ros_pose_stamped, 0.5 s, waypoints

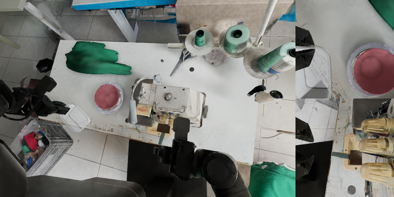R 82 -79 126, 0 43 -90, -12 -90 -42, 29. L 251 389 164, 4 -4 -100, -67 -74 0, 2. Camera 154 -211 858, 20 26 -94, 5 -96 -26
right_pose: {position: {x: 0.0822, y: -0.0794, z: 0.1259}, orientation: {x: -0.974, y: 0.056, z: 0.014, w: 0.219}}
right_gripper: {position: 0.0291}
left_pose: {position: {x: 0.2515, y: 0.3888, z: 0.1639}, orientation: {x: 0.932, y: -0.361, z: 0.026, w: 0.011}}
left_gripper: {position: 0.0019}

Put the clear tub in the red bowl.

right_pose: {position: {x: 0.0823, y: -0.0796, z: 0.1261}, orientation: {x: -0.974, y: 0.057, z: 0.014, w: 0.219}}
right_gripper: {position: 0.0298}
left_pose: {position: {x: 0.2977, y: 0.3211, z: 0.1755}, orientation: {x: 0.937, y: -0.343, z: -0.004, w: 0.064}}
left_gripper: {position: 0.0003}
